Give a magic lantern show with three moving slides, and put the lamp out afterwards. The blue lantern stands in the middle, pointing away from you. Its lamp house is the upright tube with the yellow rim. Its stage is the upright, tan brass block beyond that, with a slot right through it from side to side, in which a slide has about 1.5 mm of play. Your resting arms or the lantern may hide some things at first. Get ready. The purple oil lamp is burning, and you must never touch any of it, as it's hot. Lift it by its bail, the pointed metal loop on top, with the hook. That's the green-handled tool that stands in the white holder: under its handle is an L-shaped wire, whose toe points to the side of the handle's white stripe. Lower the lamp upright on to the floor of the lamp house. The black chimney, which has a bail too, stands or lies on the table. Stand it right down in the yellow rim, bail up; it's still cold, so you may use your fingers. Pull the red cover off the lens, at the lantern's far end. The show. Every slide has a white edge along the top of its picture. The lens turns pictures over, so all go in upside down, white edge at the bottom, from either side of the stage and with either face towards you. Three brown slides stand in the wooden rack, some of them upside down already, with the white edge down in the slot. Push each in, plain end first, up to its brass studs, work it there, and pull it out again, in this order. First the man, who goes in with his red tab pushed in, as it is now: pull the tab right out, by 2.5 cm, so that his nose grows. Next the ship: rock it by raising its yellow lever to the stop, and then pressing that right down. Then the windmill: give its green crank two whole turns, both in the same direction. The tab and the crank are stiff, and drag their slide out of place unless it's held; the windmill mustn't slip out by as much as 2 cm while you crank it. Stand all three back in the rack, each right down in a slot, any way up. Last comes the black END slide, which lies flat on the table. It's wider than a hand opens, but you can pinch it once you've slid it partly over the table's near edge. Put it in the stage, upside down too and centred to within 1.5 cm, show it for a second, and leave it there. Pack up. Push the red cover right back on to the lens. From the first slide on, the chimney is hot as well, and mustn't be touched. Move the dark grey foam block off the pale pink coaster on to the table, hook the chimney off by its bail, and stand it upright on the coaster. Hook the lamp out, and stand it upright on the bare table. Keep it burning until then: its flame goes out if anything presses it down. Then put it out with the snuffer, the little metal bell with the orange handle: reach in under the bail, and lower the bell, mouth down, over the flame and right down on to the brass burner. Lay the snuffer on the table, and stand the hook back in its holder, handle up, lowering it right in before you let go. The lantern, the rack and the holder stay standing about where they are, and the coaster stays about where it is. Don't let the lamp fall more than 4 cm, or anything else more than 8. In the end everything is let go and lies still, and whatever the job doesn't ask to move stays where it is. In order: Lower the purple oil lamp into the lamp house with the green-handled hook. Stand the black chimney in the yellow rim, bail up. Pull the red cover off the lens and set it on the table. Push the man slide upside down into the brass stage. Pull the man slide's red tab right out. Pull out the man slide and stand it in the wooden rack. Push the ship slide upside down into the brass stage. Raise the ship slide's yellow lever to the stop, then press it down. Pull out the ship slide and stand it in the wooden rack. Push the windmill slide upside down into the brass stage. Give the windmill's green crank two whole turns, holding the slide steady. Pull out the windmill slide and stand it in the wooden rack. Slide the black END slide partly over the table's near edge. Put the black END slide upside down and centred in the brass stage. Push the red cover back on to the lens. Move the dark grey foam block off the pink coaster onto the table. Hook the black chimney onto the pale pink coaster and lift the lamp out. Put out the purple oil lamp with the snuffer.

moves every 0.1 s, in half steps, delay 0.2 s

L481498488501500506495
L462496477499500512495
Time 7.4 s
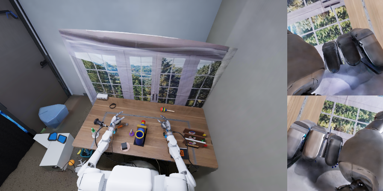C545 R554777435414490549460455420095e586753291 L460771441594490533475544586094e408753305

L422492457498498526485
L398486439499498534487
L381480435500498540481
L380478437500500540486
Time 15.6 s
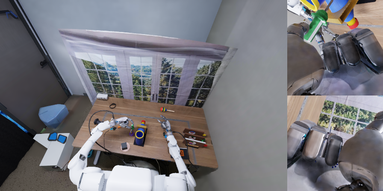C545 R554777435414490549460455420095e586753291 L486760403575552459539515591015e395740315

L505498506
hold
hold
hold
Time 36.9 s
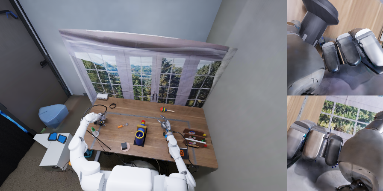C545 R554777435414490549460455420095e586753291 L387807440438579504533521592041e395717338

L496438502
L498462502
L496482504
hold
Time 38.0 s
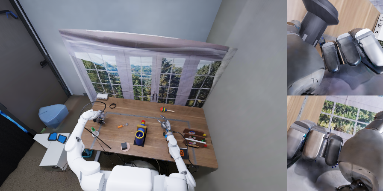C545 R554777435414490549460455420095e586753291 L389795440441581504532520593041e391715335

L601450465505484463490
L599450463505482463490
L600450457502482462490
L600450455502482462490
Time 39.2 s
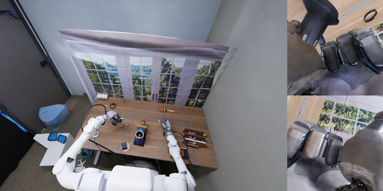C545 R554777435414490549460455420095e586753291 L448762419519598504499496600041e381728305

L601458440504480453490
L599464439504480453490
L599474439504480453490
L602482434504482453490
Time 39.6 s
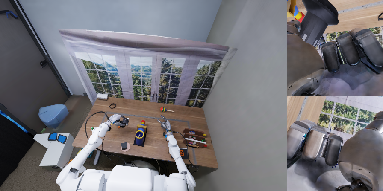C545 R554777435414490549460455420095e586753291 L467752409546588513482495598041e388741293

L604500434504482453490
L607512436504482453490
L603534438500484458490
L597544445500486462490
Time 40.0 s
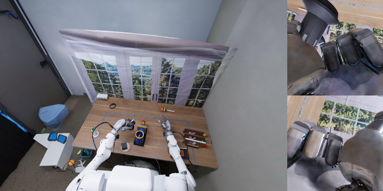C545 R554777435414490549460455420095e586753291 L485748399568569526467497594041e401753280

L571542459500492474490
L548534471497496484490
L519516488499496492490
L509506493
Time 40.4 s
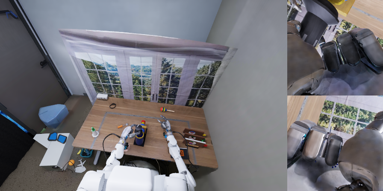C545 R554777435414490549460455420095e586753291 L500754391578552534459503591041e415759266

L502502498e494498503
Le494498505
hold
hold
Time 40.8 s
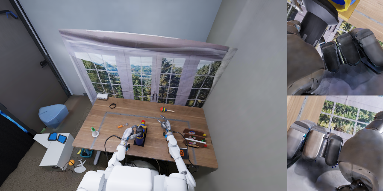C545 R554777435414490549460455420095e586753291 L502756390579550535457504590041e417759264

hold
hold
hold
hold
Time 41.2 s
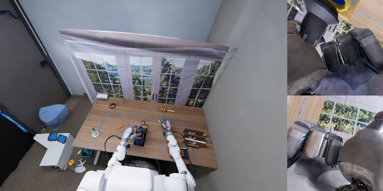C545 R554777435414490549460455420095e586753291 L502755390579550535458504590041e416759264

L502506500
L502512498502500502490
L502514498
L500516498
L500518498
L500518498
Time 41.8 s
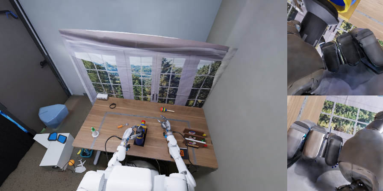C545 R554777435414490549460455420095e586753291 L502756389579550535458503590041e416759264

L500518498
L500518498
L500516498
L500518500
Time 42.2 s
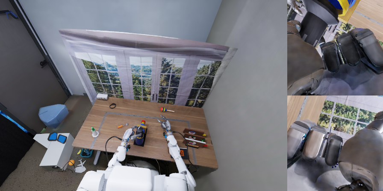C545 R554777435414490549460455420095e586753291 L503759389579550536457503590041e416759264

L500518500
L498516498
L498516498
L498518500
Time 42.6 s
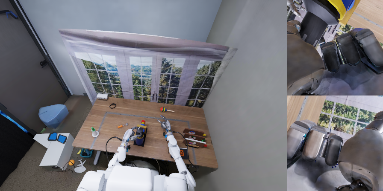C545 R554777435414490549460455420095e586753291 L503761389579550535458503591041e416759264

L498518500
L500500500500500500490
hold
hold
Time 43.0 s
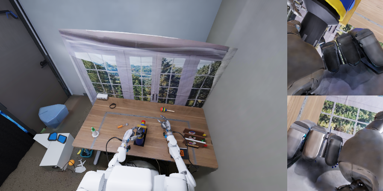C545 R554777435414490549460455420095e586753291 L503762389579549536458502591041e416759263

hold
L500506500
L500508500
L500512500
L500500500
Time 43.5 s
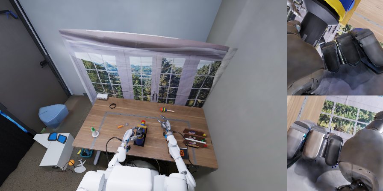C545 R554777435414490549460455420095e586753291 L503762389579549536458502591041e416759263

hold
hold
hold
hold
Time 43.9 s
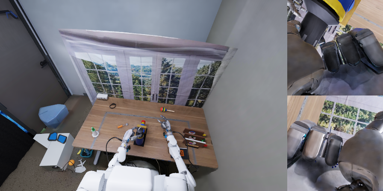C545 R554777435414490549460455420095e587753291 L503762389579549536458502591041e416759263

hold
R492504499492498503500 L500500500502500500505
R484510497482494506500
R471514495471490509494 L500502500500500500528
R463516495463486511494 L500502500500500500528
R455514494459484514495 L489494495500500500522
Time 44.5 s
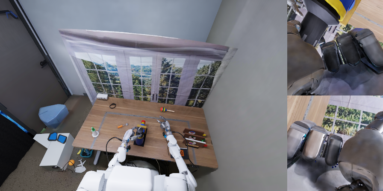C545 R552779434413492548464446424094e588752291 L503762389579549536458502591045e416758263

R455510496459486514500 L479488490500500500508
R458508500461486514500 L452476484
R460510502461486512500 L432466478
R462512502459486512493 L412464500502504498500
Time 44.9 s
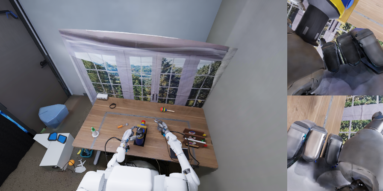C545 R543784432409496541477422442087e592748295 L500759388580549536458502591069e414757262

R460514502459486514493 L402470521504508498500
R458514504459486514495 L386478553508508499500
R456514502459484514500 L384482567508510497500
R460512504461486514500 L388494587506510495500
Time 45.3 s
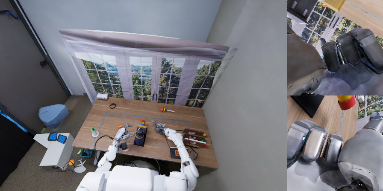C545 R534789431405498532491406467079e592744307 L485752389583546532463502593069e405752259

R462514504463488511500 L395500598508508495500
R472510505473490509500 L403510605508506495500
R480504506482494506500 L409516607505506493500
R494502505492498501500 L411518605503504494500
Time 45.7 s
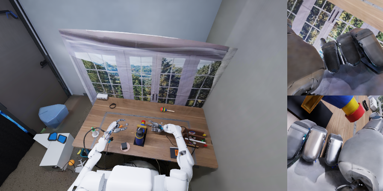C545 R526793430403497523502400493078e587737322 L466752404588541526471500596069e399751271

L409516601503502494500
L414510586501500494500
L416506574501500494500
L440502550
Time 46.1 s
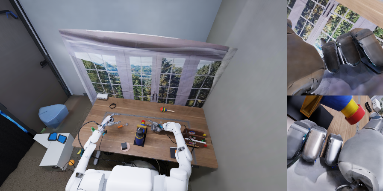C545 R525793431402497521503400499078e585734327 L449756422590536524475499597069e398751289

L459500534
Re508492503 L483498516
Re508492503 L493498507
R504504500
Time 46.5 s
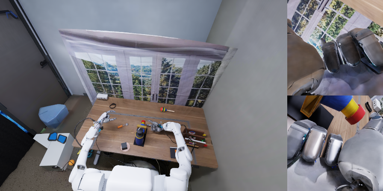C545 R524793431402496521503400499078e585734327 L439757431591534524475499597069e399749300

hold
hold
hold
hold
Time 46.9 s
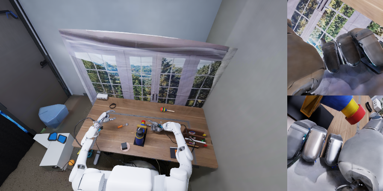C545 R525793431402497521503400499078e585733327 L438757431591534524475499597069e399749301

hold
hold
hold
hold
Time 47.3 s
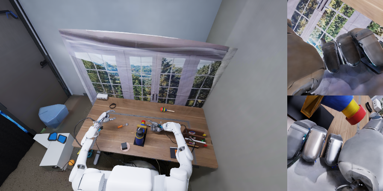C545 R524793431402497521503400499078e585733328 L438757431591534524475499597069e399749301

R475500508
R449502517
R453500512500498504500
R463500507
R469502509
R464498505
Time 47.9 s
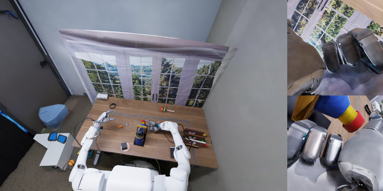C545 R518793433402496521504400499078e581733330 L438757431591534524475499597069e399749301

R482496504500500500460
R496500500500500500460
R496498498500500502460
R496504496498500500462
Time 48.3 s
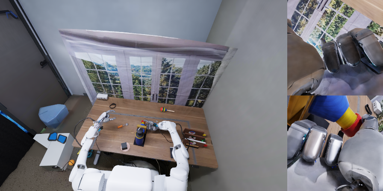C545 R514793434402496521503400498046e579733331 L438757431591534524475499597069e399749301

R496504496498500500462
R496502496498500500462
R499502508
R502502518
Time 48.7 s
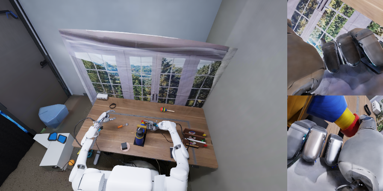C545 R514793434402496522504400498041e579733331 L438757431591534524475499597069e399749301

R502502524
R502502520
R501502516
R501502514
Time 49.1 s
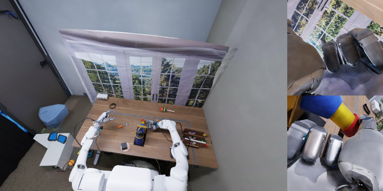C545 R514793438402496522504400499041e577730335 L438757431591534524475499597069e399749301

R503500516
R504496520
R503494514
R503494508
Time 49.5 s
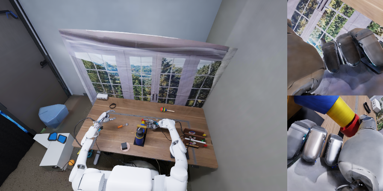C545 R514794440402496521504400500041e574727338 L438757431591534524475499597069e399749301

R502498504
R502498504
R500496504
R498494504
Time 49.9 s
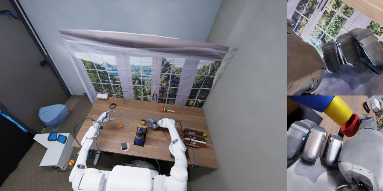C545 R515794441402496521504400500041e573726339 L438757431591534524475499597069e399749301

R500496504
R500496502
hold
hold
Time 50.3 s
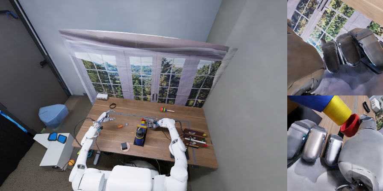C545 R515793441402496521504400499041e573726339 L438757431591534524475499597069e399749301

R502504500
R502504500
hold
hold
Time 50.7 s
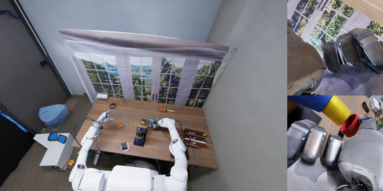C545 R515793441402496522504400499041e573726339 L438757431591534524475499597069e399749301

hold
hold
hold
hold
hold
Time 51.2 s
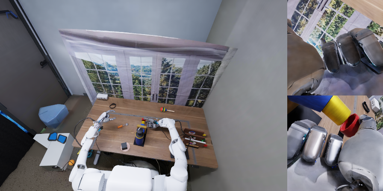C545 R515793441402496521504400499041e573725340 L438757431591534524475499597069e399749301

R508500503505494491490
R515498509508488483490
R528494518514482473490
R536494523517478464490
R538494521518474460490
R538496519518474458490
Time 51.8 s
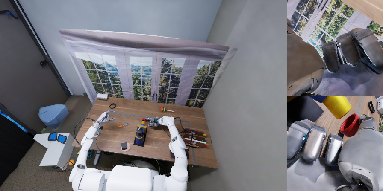C545 R517793443401509512490401492041e572721342 L438757431591534524475499597069e399749301

R537500513516474458490
R535500509516474460490
R533502507518474460490
R530504503518474460490
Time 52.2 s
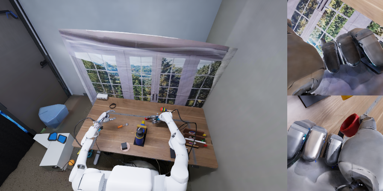C545 R525793446407536496466409476041e572714346 L438757431591534524475499597069e399749301

R528508499518474460490
R526510498518472460490
R526512494518472460490
R523512492518474460490
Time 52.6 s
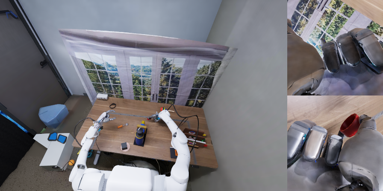C545 R531794447422562487448426457041e575713346 L438757431591534524475499597069e399749301

R523514488516474460490
R521516486516474460490
R521516488518474460490
R521518486518474460490
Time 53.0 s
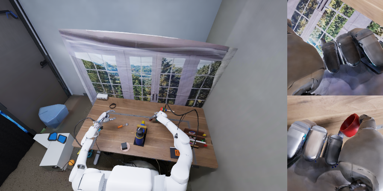C545 R535796446446583484441449438041e579712344 L438757431591534524475499597069e399749301

R519518486516474460490
R517520486516474460490
R517518490516474460490
R519518490516474460490
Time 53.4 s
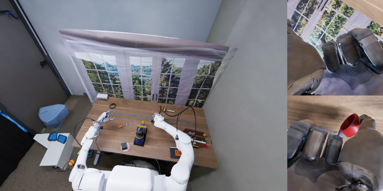C545 R539799445474596489443475422041e582712343 L438757431591534524475499597069e399749301

R516524495513480467490
R512532495510486475490
R506538497505492487490
R506542495
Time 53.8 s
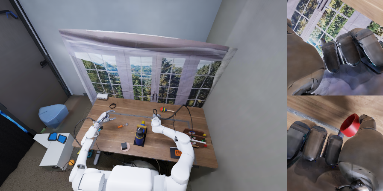C545 R542803444499600498453498412041e582712343 L438757431591534524475499597069e399749301

R506538495
R504528498
R502516498
R502506500
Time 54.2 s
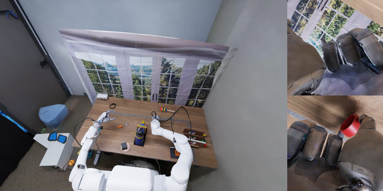C545 R542809444503600499455500411041e579715343 L438757431591534524475499597069e399749301

hold
hold
R502504498
R502504498
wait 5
R500502498500500500505
hold
hold
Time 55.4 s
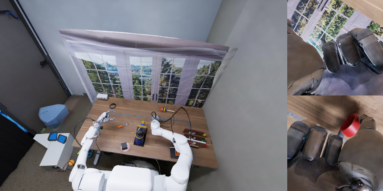C545 R542810444503600499455501411041e579716343 L438757431591534524475499597069e399749301

hold
hold
R502502498500500500529
R502502498500500500529
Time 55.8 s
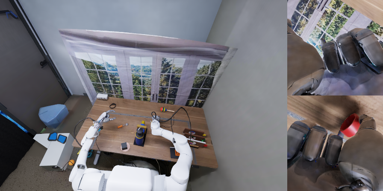C545 R542810444503600499455501411041e579716343 L438757431591534524475499597069e399749301

R500500498500500500516
R500496502
R502496504
R502496504
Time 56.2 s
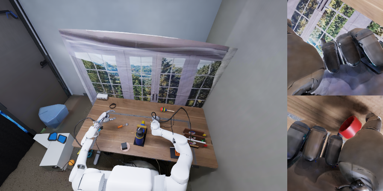C545 R542811443503600499455500411064e579717342 L438757431591534524475499597069e399749301

R502496502
R500484502500500500506
R498470502500500500506
R502448500502502502500
R507434493
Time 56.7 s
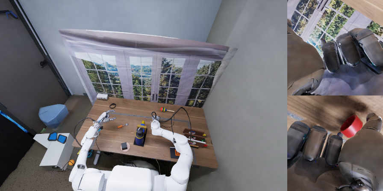C545 R543809443503600499455500411068e580715342 L438757431591534524475499597069e399749301

R534440479505508508494
R553450467509510515494
R580460448512514519487
R585460440512514521490
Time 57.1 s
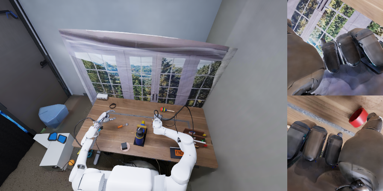C545 R548798441500600502451502413067e589711339 L438757431591534524475499597069e399749301

R585450438514512519486
R583444440514508517490
R581446440511500515486
R587448442509496511491
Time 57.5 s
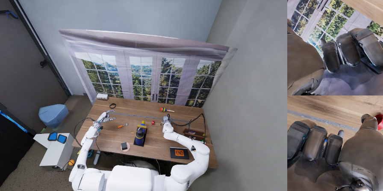C545 R568789430488599512442503418047e609708322 L438757431591534524475499597069e399749301

R593456439505494508495
R595462437503490506500
R585476440498488500500
R563490460500492498500
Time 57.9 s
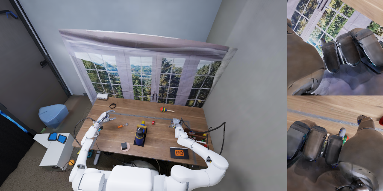C545 R586779418480597517444503417033e622699301 L438757431591534524475499597069e399749301

R571490447500484500500e498526394
R617488423500480496500e498530366
R653488399497476494500e494550344
R686490378495470492500e489560334
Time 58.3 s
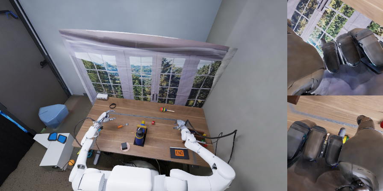C545 R594778413478596516448503414033e624698289 L438757431591534524475499597069e399749301

R733494352493472489500e489554334
R785510327490474481500e490540348
R810522309486476477500e491526376
R802532309484480477500e494512416
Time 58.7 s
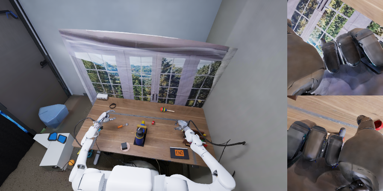C545 R597776410473595515462504408033e623705280 L438757431591534524475499597069e399749301

R762538331484486481500e497504464
R668528386489492489500e498506496
R585514446496498496500
R525500488
